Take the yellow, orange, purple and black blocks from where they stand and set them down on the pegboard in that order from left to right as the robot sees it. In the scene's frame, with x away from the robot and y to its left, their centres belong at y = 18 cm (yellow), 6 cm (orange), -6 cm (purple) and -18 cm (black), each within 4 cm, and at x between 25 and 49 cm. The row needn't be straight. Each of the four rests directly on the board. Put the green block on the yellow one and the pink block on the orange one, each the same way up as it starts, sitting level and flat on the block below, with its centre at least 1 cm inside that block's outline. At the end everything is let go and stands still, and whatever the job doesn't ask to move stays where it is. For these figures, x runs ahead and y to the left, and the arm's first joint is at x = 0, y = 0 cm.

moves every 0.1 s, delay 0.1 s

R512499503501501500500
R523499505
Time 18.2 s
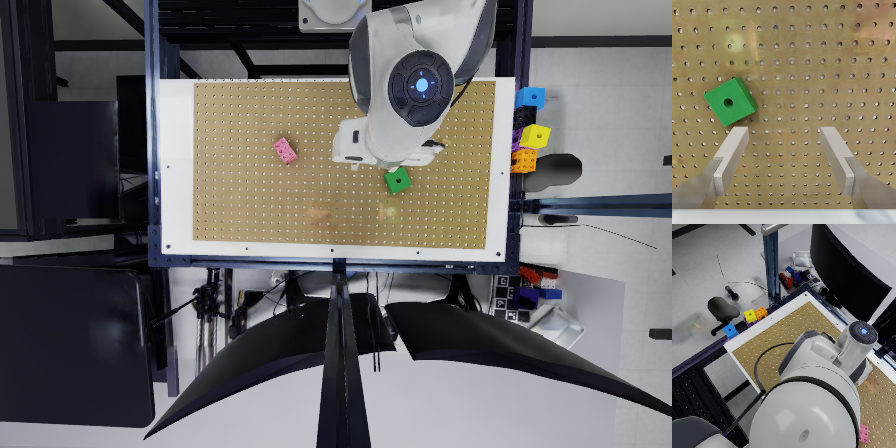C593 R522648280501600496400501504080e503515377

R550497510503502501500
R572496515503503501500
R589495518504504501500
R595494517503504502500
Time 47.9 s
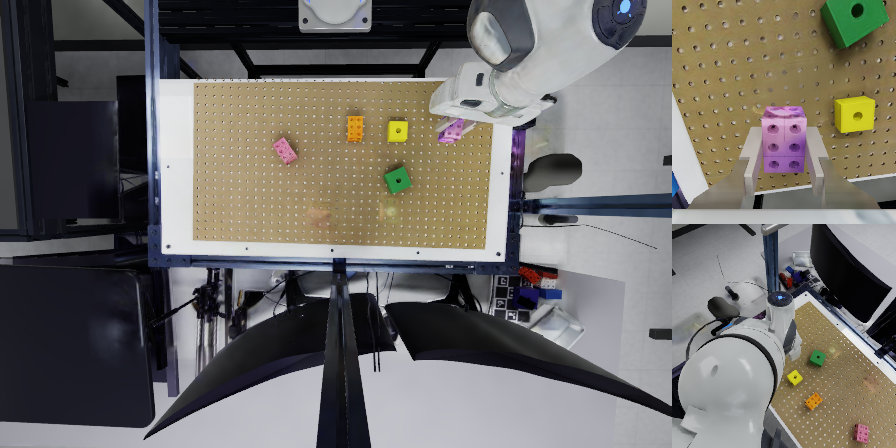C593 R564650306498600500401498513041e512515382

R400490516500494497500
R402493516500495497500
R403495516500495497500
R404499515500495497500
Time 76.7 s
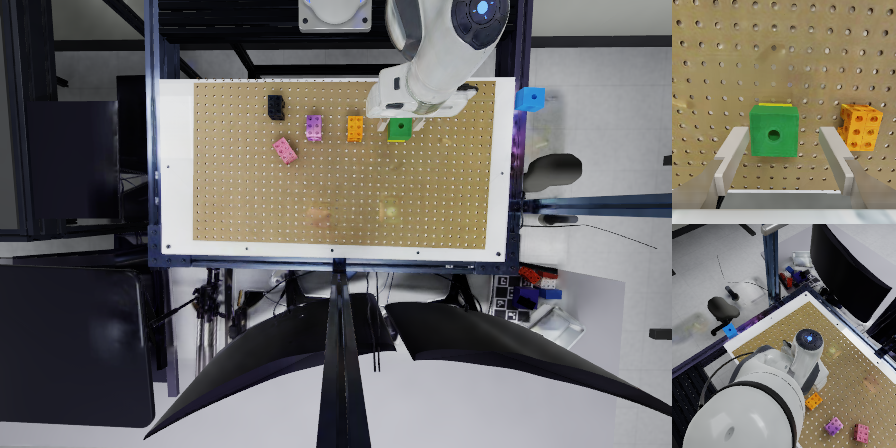C593 R534653307500600499400500494079e504511388

R400485494501479500500
R401490495501478500500
R405494495501478499500
R408497493501478499500
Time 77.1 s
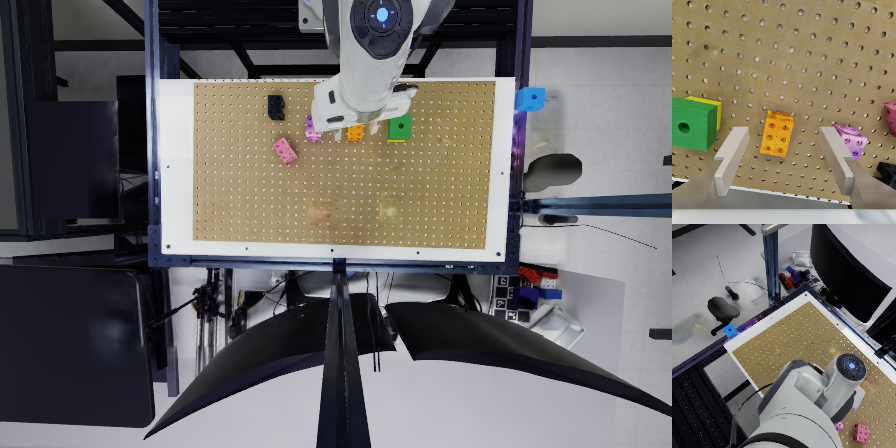C593 R503651303499600499403499475079e497510391

R410502491501478499500
R410506487501478499500
R417515484501479499500
R424524481501480500500
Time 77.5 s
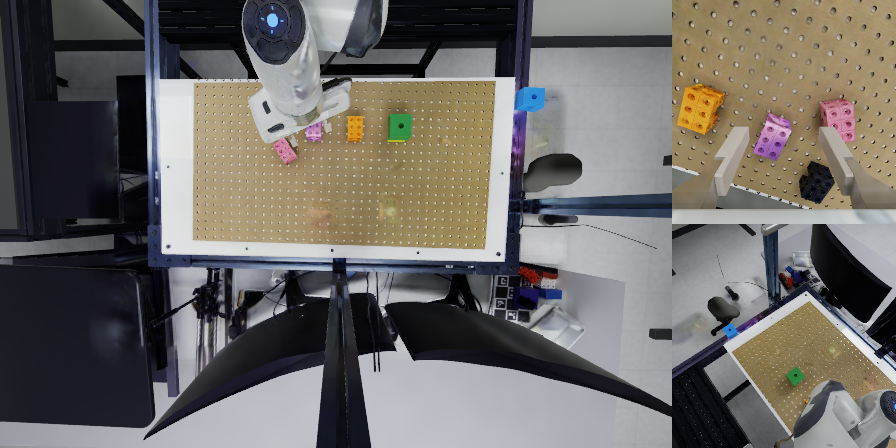C593 R475652301500600499410500456079e492511387

R445530483501484500500
R464532485502488500500
R483524489502492500500
R496514490501495499500
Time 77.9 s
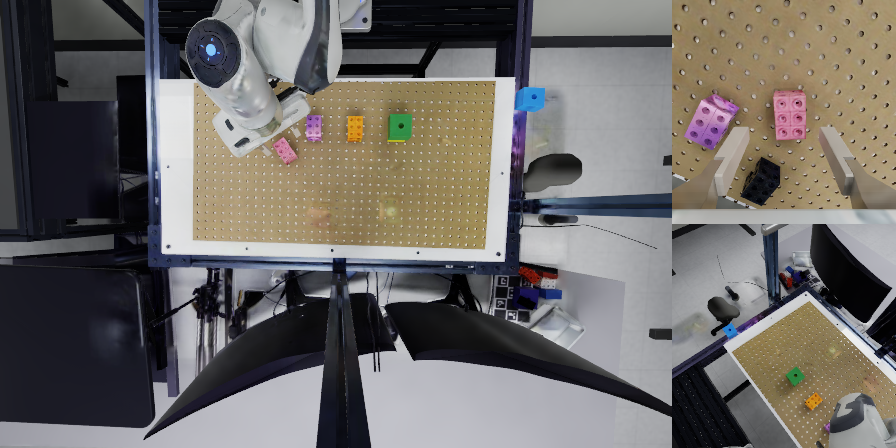C593 R459660299499600500416499445079e492514378

R502505492500497498500
R504499493499497498500
R502496495499498497500
R502496496499498497500
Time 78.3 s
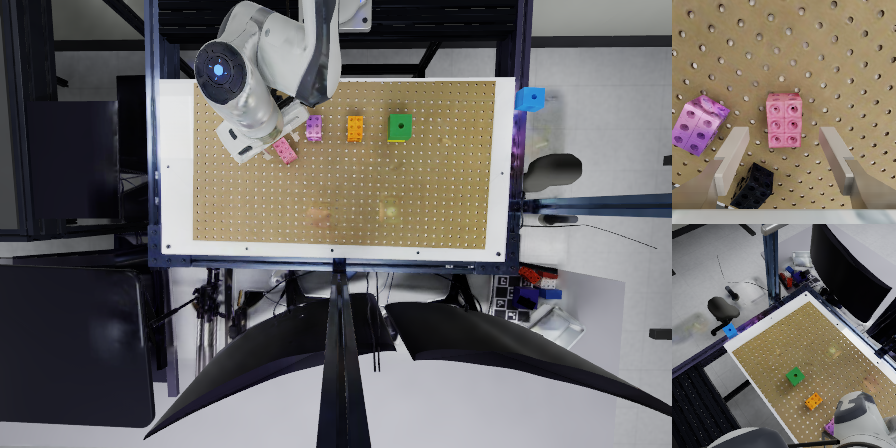C593 R460662297498600501417499444079e492516373

R501497497
R501498499
R502499501
R502499502
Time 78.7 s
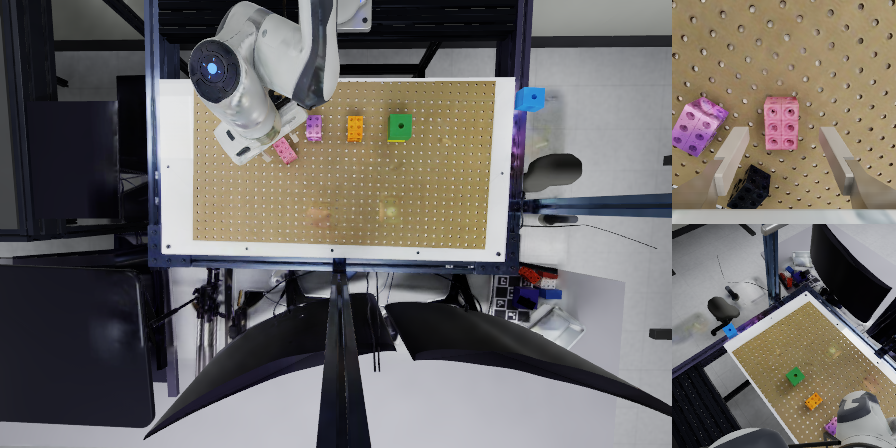C593 R459661296500600500418500443079e492516373

R502499502
R501499501
hold
hold
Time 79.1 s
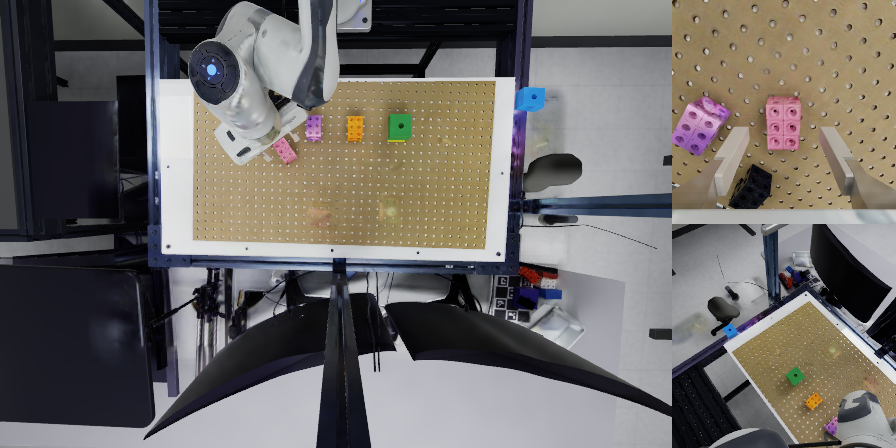C593 R460661297500600500418501442079e492516373

hold
R500508501
R500518501
R500524501
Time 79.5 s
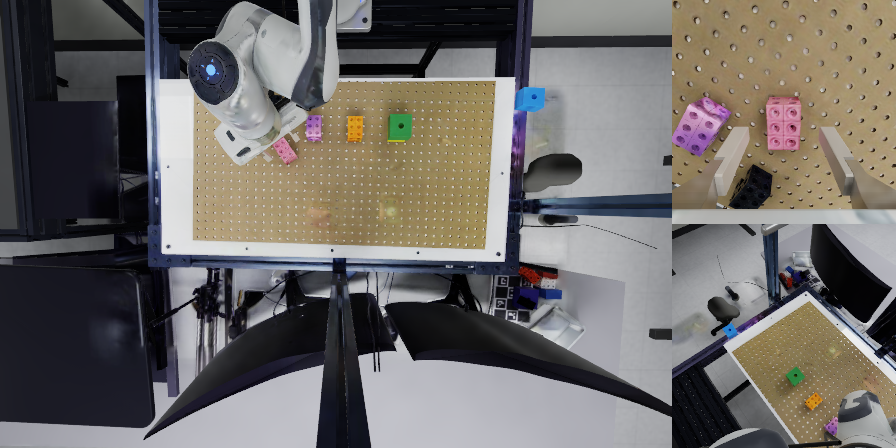C593 R460662297502600500418501443079e492517373

R498529501
R496528500
R495525499499500503500
R495519498499500503500
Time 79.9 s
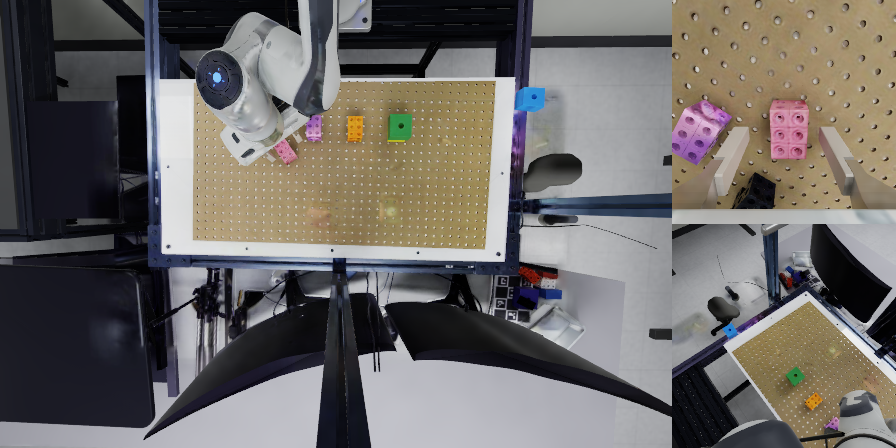C593 R461668298502600501418503443079e492518369

R495515497
R496511496499500502495
R496508496499500502495
R495507496499500502490
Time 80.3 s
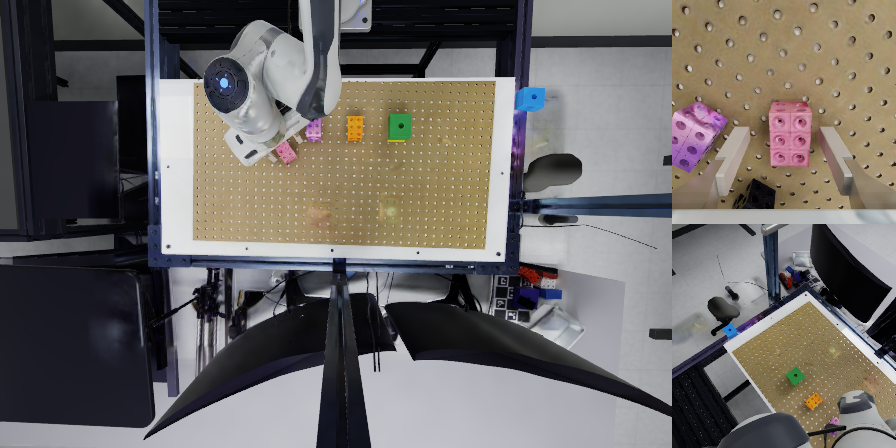C593 R461670298502600501418502443075e492519367

R495506496499500502490
R495506497499500502490
R496507497499500502490
R496506497499500502490
